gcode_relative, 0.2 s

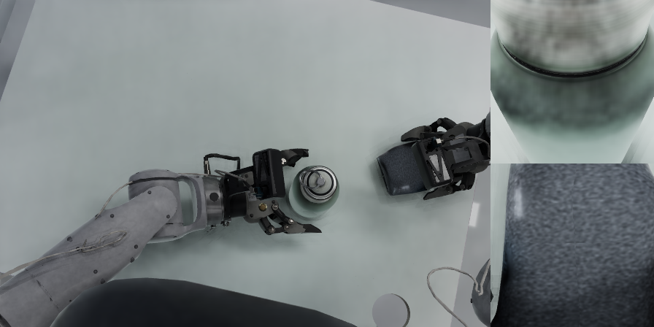R 454 -221 19, -32 55 -77, 86 51 1, 96. L 369 -67 51, 37 -91 -17, -93 -37 0, 108. Camera 196 -2 990, 20 5 -98, 25 -97 0

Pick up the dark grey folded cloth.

T1 G91 G1 X0.1 Y0.2 Z0.3 A0.0 B0.0 C0.0 S91.6
T2 G91 G1 X0.0 Y0.0 Z0.0 A0.0 B0.0 C0.0 S107.6
